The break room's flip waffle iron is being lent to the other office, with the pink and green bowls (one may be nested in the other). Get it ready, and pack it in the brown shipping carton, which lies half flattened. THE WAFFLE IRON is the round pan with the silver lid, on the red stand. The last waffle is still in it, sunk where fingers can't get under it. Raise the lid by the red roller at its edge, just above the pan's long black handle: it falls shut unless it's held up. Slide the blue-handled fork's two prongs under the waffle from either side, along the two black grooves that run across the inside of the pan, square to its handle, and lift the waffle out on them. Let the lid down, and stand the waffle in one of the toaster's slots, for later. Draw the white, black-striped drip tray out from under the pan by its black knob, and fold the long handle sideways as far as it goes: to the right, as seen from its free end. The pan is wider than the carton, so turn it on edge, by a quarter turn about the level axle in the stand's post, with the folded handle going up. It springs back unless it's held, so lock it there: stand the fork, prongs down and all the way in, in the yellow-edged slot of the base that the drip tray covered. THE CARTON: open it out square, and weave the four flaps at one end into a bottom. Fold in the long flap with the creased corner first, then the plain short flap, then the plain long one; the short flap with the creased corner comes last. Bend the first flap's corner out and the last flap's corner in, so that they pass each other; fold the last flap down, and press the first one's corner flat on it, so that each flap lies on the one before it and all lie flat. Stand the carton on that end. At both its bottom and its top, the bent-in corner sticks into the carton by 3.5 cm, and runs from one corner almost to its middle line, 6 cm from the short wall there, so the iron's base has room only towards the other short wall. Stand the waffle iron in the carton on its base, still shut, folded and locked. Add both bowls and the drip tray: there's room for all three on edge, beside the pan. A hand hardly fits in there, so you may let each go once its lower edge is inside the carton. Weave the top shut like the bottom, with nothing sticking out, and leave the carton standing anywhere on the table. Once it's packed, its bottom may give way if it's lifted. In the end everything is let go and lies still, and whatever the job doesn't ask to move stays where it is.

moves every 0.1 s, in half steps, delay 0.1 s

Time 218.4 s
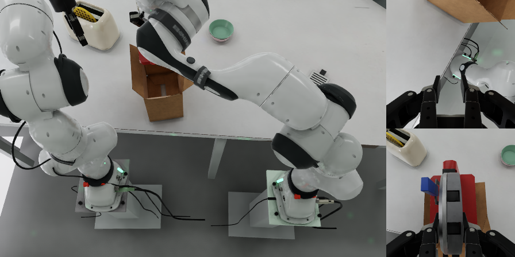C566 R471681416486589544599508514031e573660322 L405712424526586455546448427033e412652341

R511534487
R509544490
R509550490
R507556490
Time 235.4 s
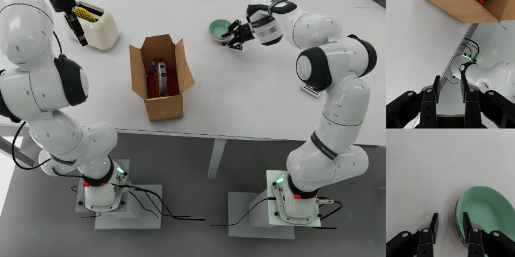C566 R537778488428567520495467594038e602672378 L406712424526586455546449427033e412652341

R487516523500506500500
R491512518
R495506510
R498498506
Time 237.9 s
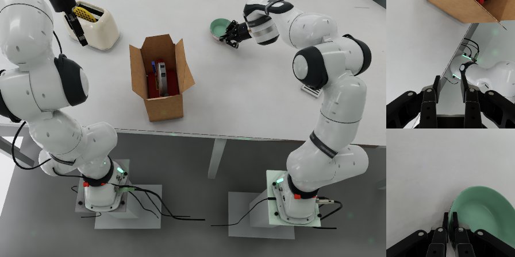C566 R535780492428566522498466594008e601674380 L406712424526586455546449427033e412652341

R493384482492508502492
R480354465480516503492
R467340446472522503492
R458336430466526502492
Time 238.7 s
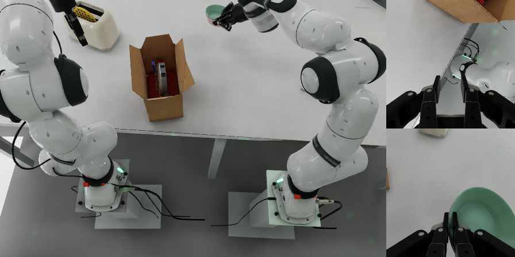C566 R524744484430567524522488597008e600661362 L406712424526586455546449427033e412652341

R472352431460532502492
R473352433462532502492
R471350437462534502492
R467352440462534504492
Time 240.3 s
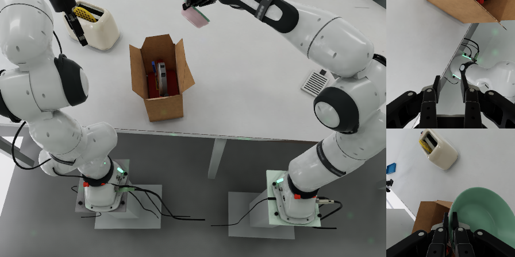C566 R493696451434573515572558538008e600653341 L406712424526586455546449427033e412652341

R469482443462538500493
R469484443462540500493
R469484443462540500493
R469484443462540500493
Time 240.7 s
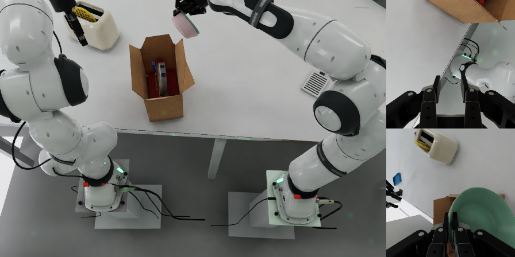C566 R485696443434574512575565511008e599653340 L406712424526586455546449427033e412652341

R469484443462540500493
R469484445464540500493
R467484448464540500493
R467484448464540502493
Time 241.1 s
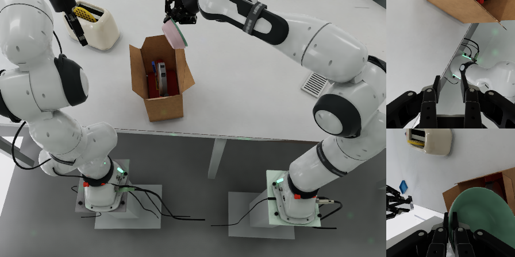C566 R477696435434574508573567483008e598653339 L406712424526586455546449427033e412652341

R465486450464540502493
R466488452466542502493
R464490454466542502493
R464494458468540502493
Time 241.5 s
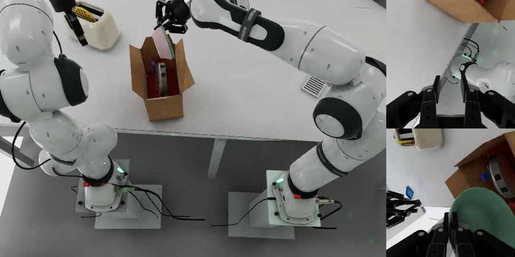C566 R470696426433574505566562457008e597653338 L406712424526586455546449427033e412652341

R470498463472536501493
R477498471476532501493
R487496487486522501493
R490496491488518501493
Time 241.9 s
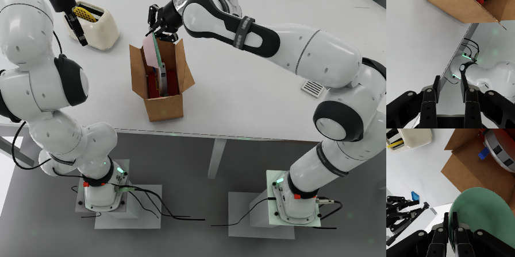C566 R464696419433574504556554438008e596653337 L406712424526586455546449427033e412652341

R492494492490518501493
R490494493490518501493
R488494491490516501493
R488494491492514500493
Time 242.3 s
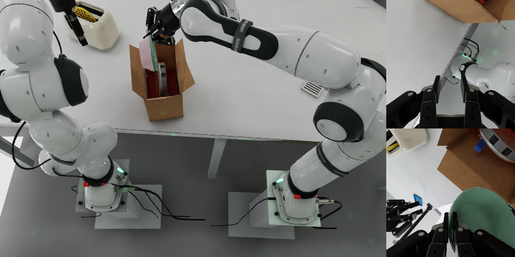C566 R462697417433574503552550431008e596653336 L406712424526586455546449427033e412652341

R488494493492514500493
R488494495492514502493
R492492498494512500493
R496492502498508500493
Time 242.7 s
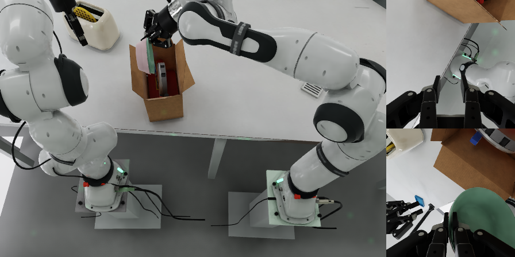C566 R461698415433574503548547426008e595653336 L406712424526586455546449427033e412652341

R498490504500506500493
R500490506
R500490506
R500490506
R500490506
R500490506
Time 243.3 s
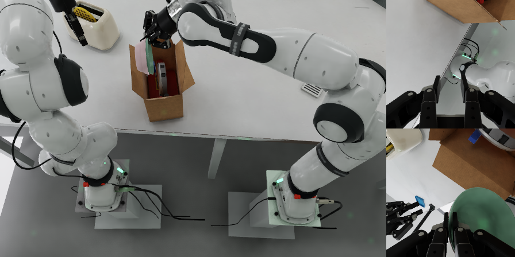C566 R460698415432574503547546425008e595653336 L406712424526586455546449427033e412652341

R500490504
R500492502
R502494502
R504494504
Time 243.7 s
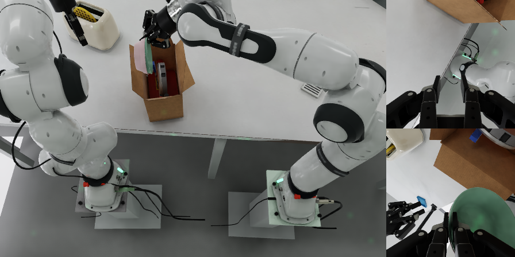C566 R460697415432573504546546424008e595653336 L406712424526586455546449427033e412652341

R504494504
R504494504
R504494504
R504494504
R504494504
R504494504
R502494502
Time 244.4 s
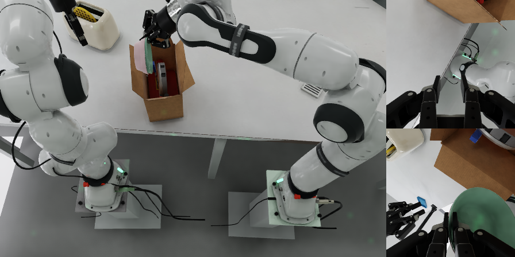C566 R460697415432574505545547424008e595653336 L406712424526586455546449427033e412652341

R502496502
hold
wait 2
R504514500500498504493
R504530498499494510493
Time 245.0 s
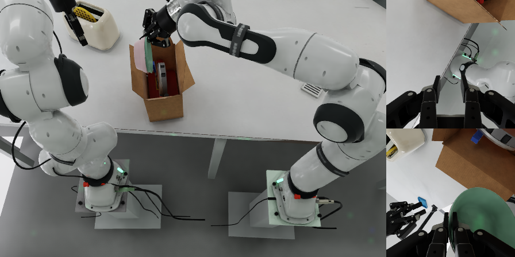C566 R460696415432574505545547424008e595653336 L406712424526586455546449427033e412652341

R506544498499492514493
R508554498501490518493
R508562498503490516493
R508564496503492514493
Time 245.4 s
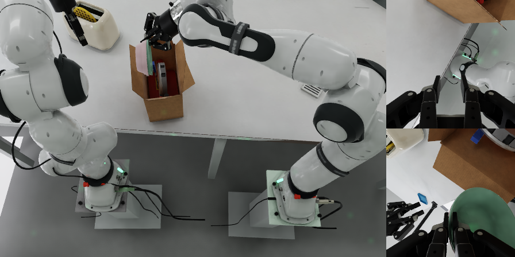C566 R460702416428570502545549425008e595653336 L406712424526586455546449427033e412652341

R508568494503494510493
R506570494500496506493
R502572494
R498572496
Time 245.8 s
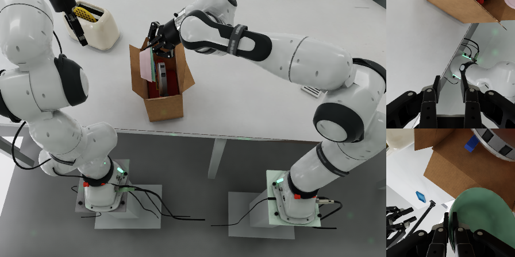C566 R461711416426568501545550427008e595653337 L406712424526586455546449427033e412652341

R496574498
R494576498
R494574498
R494568498
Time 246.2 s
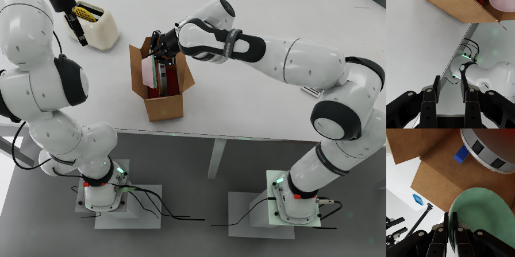C566 R461721415426568500546550427008e594653338 L406712424526586455546449427033e412652341

R494550496
R494542496
R496536496
R496534496
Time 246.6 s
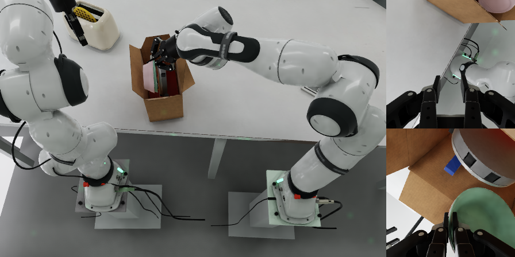C566 R461729416426568500546550427008e592654340 L406712424526586455546449427033e412652341

R496528496
R496526496
R494524494
R494526494
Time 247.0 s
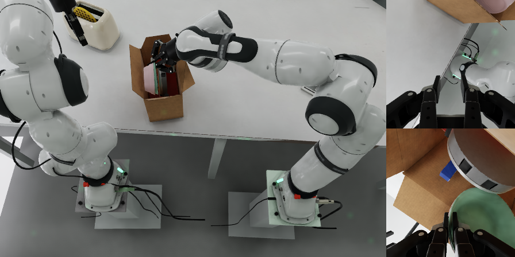C566 R461732416426568500546550427008e591655341 L406712424526586455546449427033e412652341

R494528494
R496528496
R496522496
R496516496
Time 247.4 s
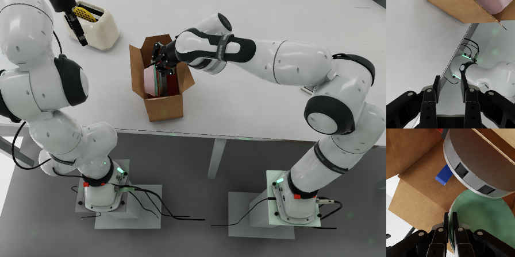C566 R461735416426568500546550427008e591655342 L406712424526586455546449427033e412652341

R496510496
R496508496
R498508496
R500506498
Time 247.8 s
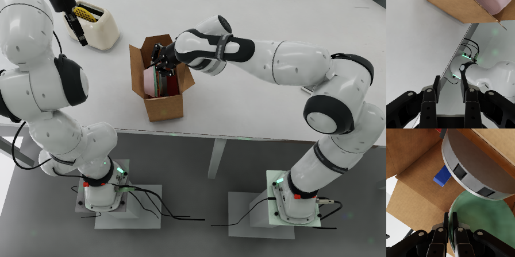C566 R461736415425567500545551427008e590655342 L406712424526586455546449427033e412652341

hold
hold
hold
hold
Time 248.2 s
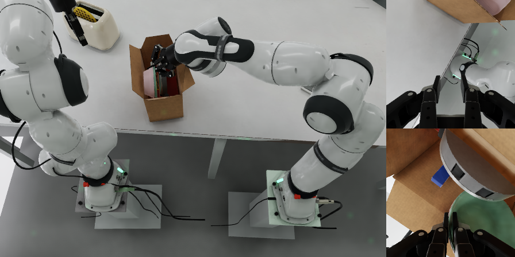C566 R461737415425566500545551427008e590655343 L406712424526586455546449427033e412652341

R502500502500500500521
R500500502500500500521
R500500500500500500521
R500500500500500500508
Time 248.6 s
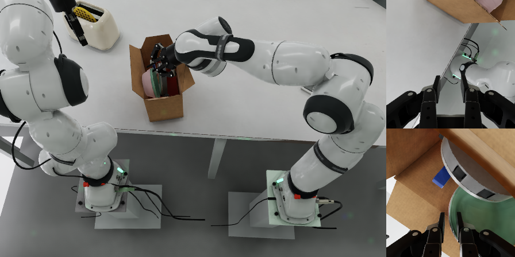C566 R461737415425566500545551427024e590655343 L406712424526586455546449427033e412652341

hold
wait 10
R510496497
R520492493
R532488490
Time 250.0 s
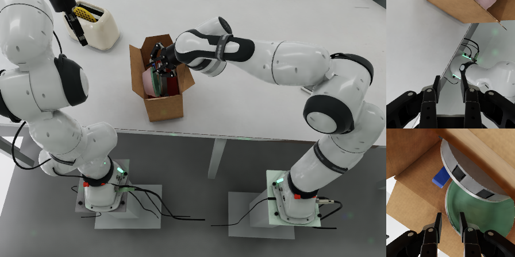C566 R461737415425566500545551427028e590655343 L406712424526586455546449427033e412652341

R543482488
R555470485
R563458483
R569430480
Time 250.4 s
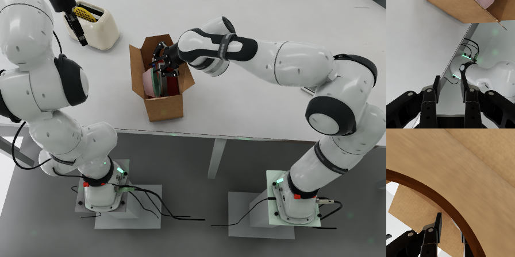C566 R464736416425566502544552427028e592654341 L406712424526586455546449427033e412652341

R573408482
R587390488
R602384495496498494500
R616422500494498490500
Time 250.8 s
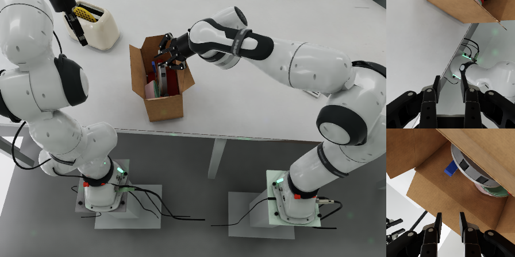C566 R471722416423564501544554428028e598652333 L406712424526586455546449427033e412652341

R622460504491496486500
R625494508491496484500
R598512503491498486500
R596514503491496486500
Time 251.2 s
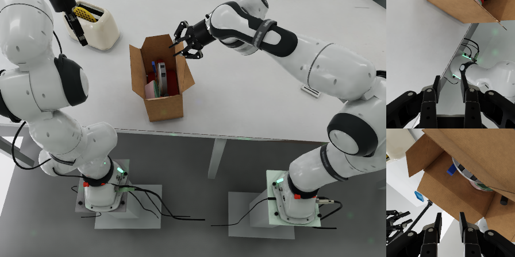C566 R485714419425566499546551428028e604650326 L406712424526586455546449427033e412652341

R600514501493494486500
R612510504493492486500
R598506501495494488500
R600504501495494488500
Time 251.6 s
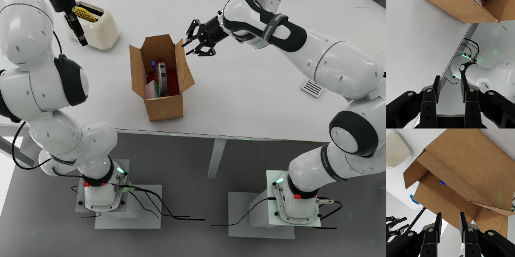C566 R496715422427568495549547427028e605650326 L406712424526586455546449427033e412652341

R604506499495494488500
R614506500495494488500
R598506497495494488500
R602506497495494488500
